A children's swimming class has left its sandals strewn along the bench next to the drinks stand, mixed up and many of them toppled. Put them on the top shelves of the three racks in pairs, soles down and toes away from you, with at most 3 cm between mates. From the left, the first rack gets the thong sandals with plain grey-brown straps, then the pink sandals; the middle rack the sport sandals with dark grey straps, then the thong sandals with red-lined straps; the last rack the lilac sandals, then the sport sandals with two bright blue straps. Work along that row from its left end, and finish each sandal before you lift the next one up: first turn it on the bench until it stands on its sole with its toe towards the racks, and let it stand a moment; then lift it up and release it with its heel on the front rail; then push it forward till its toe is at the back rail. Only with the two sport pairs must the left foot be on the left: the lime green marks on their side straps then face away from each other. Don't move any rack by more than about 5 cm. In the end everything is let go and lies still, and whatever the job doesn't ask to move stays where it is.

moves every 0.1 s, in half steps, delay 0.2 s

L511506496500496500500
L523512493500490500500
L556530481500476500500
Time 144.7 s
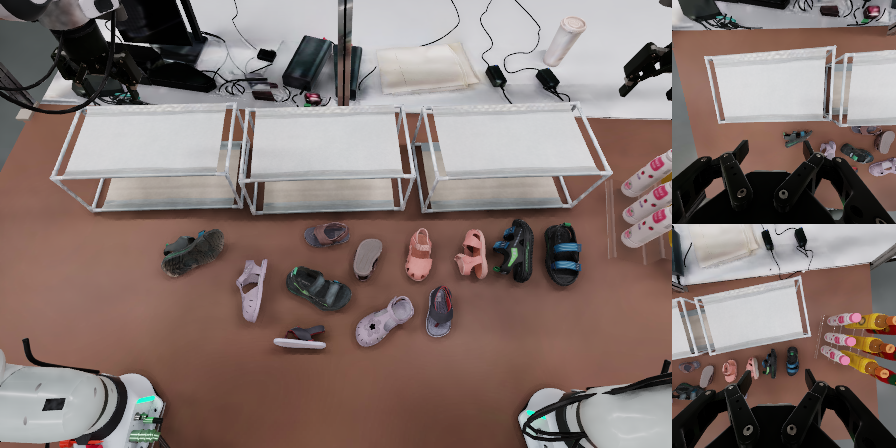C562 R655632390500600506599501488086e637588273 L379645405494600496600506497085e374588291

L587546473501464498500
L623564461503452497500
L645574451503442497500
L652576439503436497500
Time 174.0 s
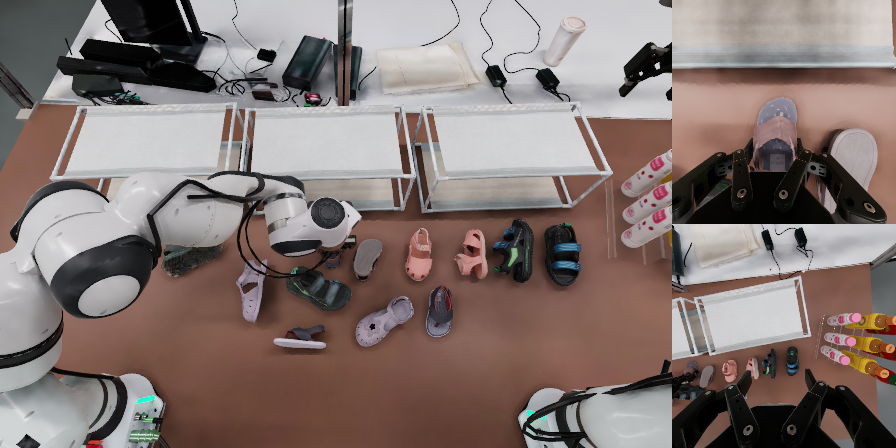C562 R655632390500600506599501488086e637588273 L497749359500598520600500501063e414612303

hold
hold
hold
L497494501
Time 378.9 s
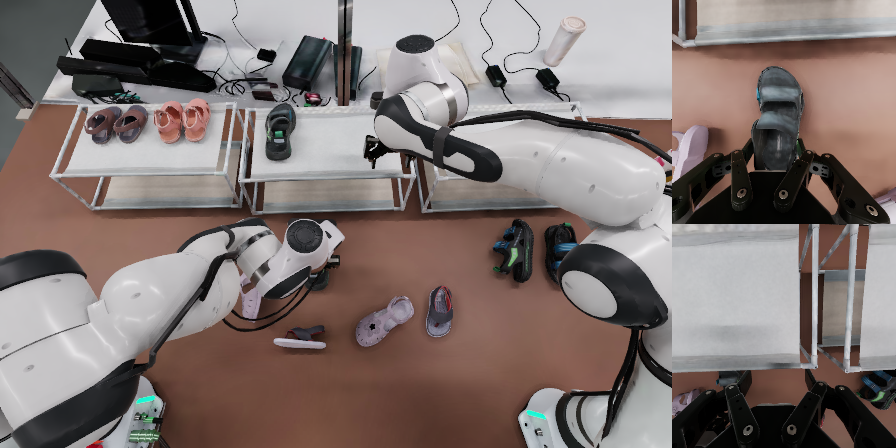C562 R536695394500600500600500503085e601610296 L485742342499598519600501498060e423600268

L503496493498502499460
L503496493498500499460
L502496495
hold
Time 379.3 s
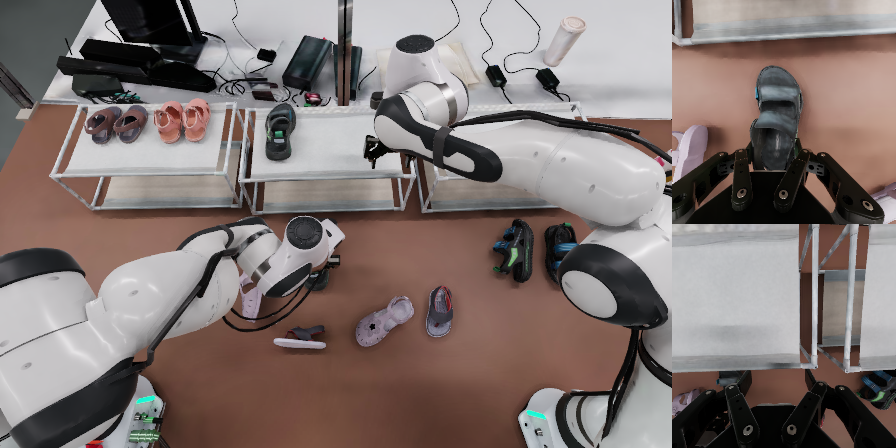C562 R536695394500600500600500503085e601610296 L486742342500599517600501498059e422600268

hold
L498498504
L498492504
L498486504
L498460505
L496436509
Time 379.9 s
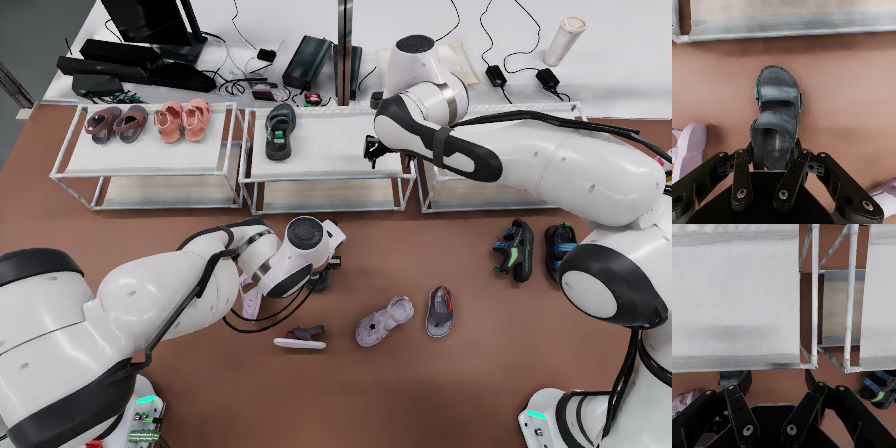C562 R536695394500600500600500503085e601610296 L486741341500599516600500498059e421599268

L496394518
L495358526
L495330531
L495314531
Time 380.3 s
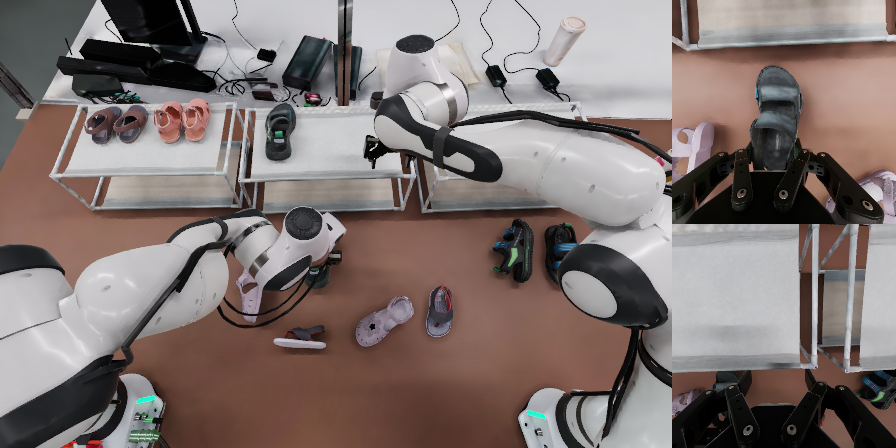C562 R536695394500600500600500503085e601610296 L486730343501599515600500497059e415595268

L495312535
L496316538504496502490
L499342556505494502490
L501366577505494502490
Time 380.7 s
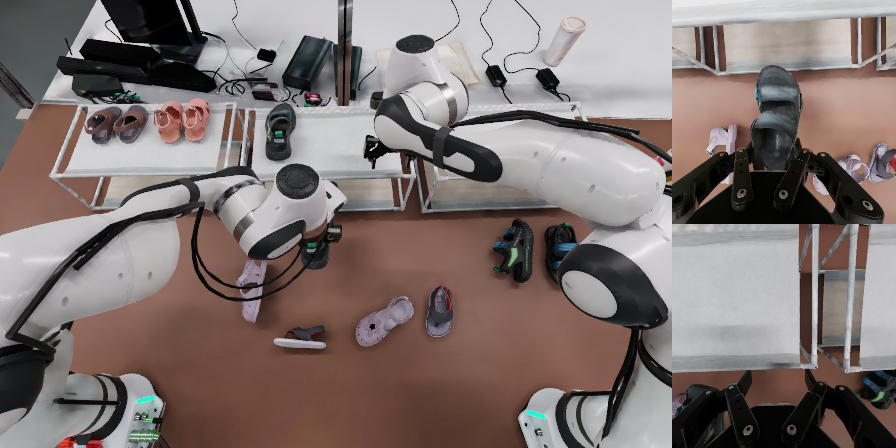C562 R536695394500600500600500503085e601610296 L486701347502599513600499496059e402588268

L503406615506494505490
L505440645507496508490
L512476674506496507490
L521504693505496509490
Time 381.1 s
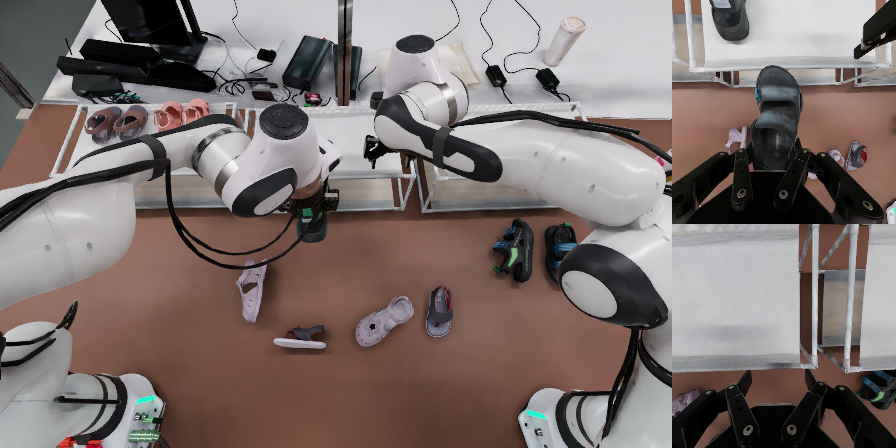C562 R536695394500600500600500503085e601610296 L485681358504599512600496499059e398587271

L529526695504496511490
L535538686503496512490
L539546662504498511490
L537548642504498511490
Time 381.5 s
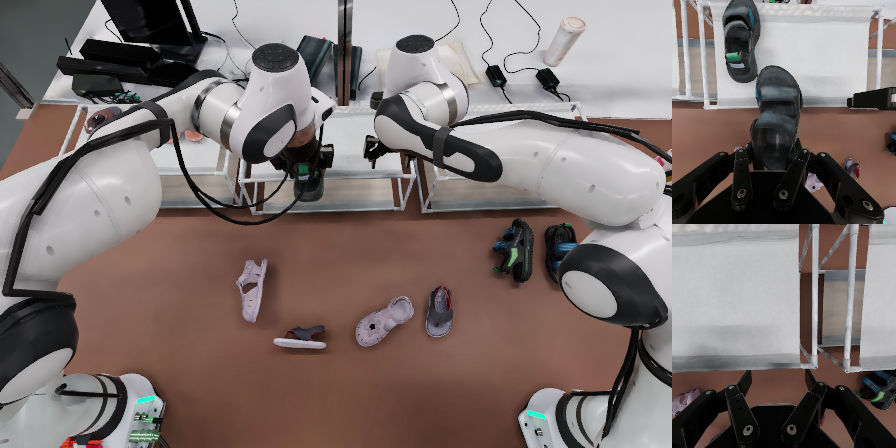C562 R536695394500600500600500503085e601610296 L483678383504599511600496501059e409595280

L533546611505500509490
L529542587503500508490
L526534560504500506490
L522528543504500506490
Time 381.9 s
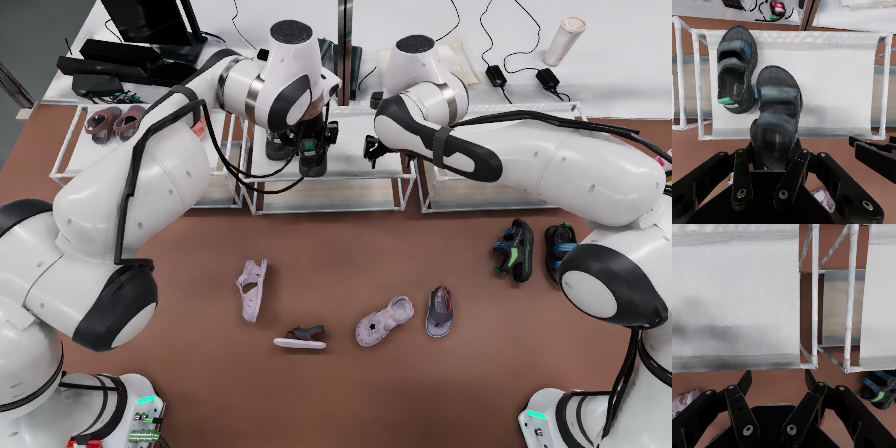C562 R536695394500600500600500503085e601610296 L486683400502599511600498502059e418606291

L518524528
L516520518
L514520513
L512520512
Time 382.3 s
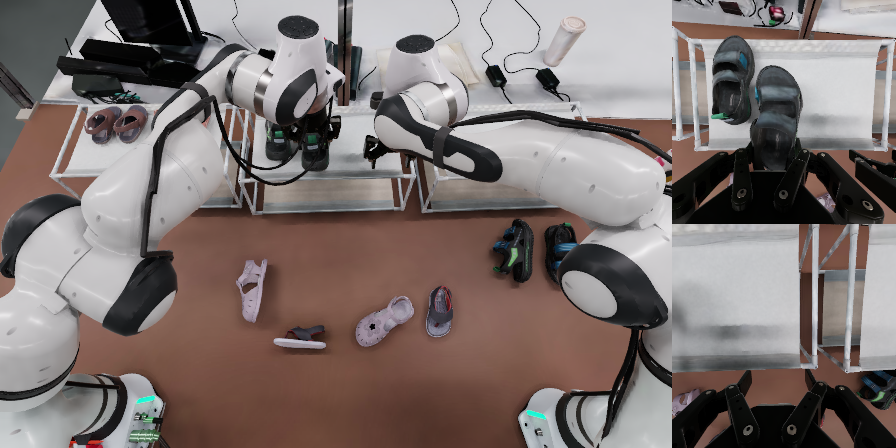C562 R536695394500600500600500503085e601610296 L487684404501599511600499502059e420611295

L512522512
L512522512
L510522511
L509516510
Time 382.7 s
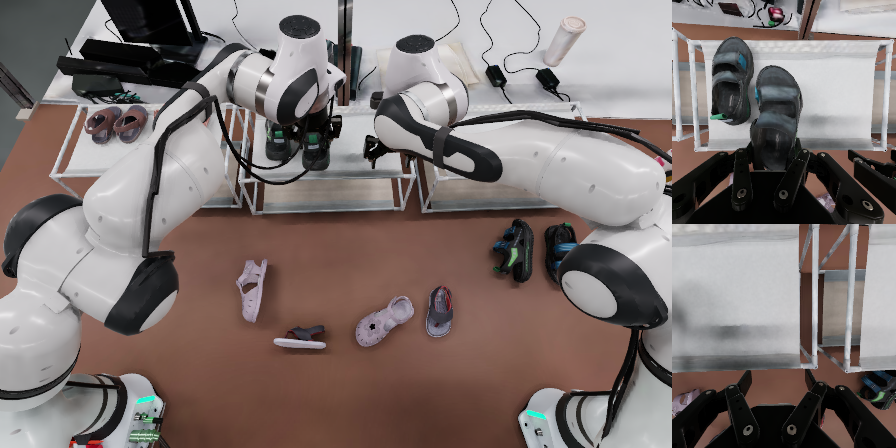C562 R536695394500600500600500503085e601610296 L487685404501599512600499501059e421612296

L505508509
L500500504
L497494501
L497492497
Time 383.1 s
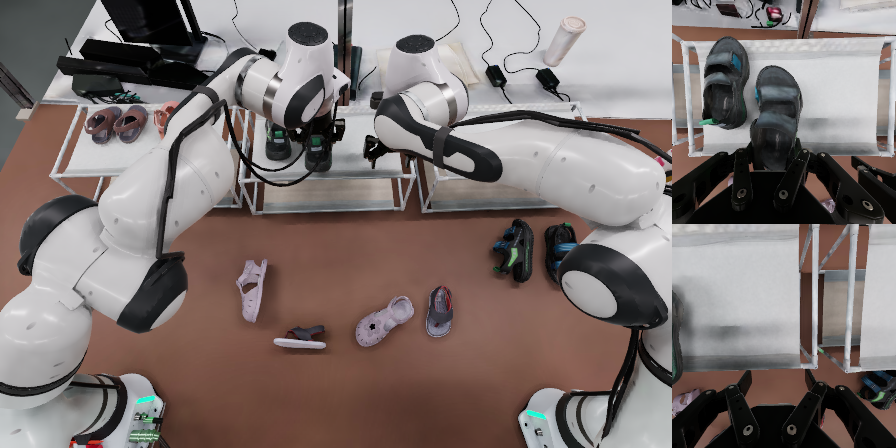C562 R536695394500600500600500503085e601610296 L489688406499599513600501501059e422615297

L497494497
L498496495
L496498494
L496498494
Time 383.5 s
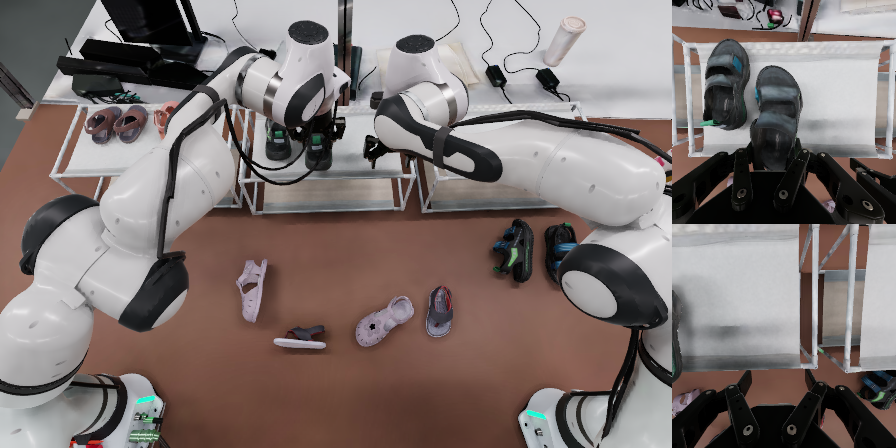C562 R536695394500600500600500503085e601610296 L489687406499599513600501502059e423615297

L498498495
L498498495
L498498495
L498498495
L497500497
L497502497
